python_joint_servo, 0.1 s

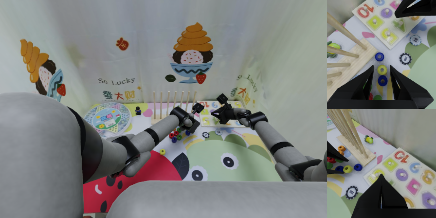R joints -9 25 -6 -75 1 11 -47, 614 -212 69, 55 58 -61, 72 -69 -1, 0. L joints -18 0 -43 -69 11 43 -5, 552 -91 44, 42 -41 -81, -71 -71 -1, 41. Torso joints 698. Base. Camera 64 58 682, 69 1 -72, 1 -100 0
right.servo_j([-0.163, 0.439, -0.113, -1.304, 0.009, 0.200, -0.822])
right.gripper.move(0.000)
left.servo_j([-0.318, -0.007, -0.746, -1.210, 0.193, 0.756, -0.090])
left.gripper.move(0.041)
torso.move(0.698)
base.move(0.000, 0.000, 0.000)

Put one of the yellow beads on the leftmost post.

left.servo_j([-0.307, -0.035, -0.734, -1.129, 0.154, 0.704, -0.108])
left.gripper.move(0.042)
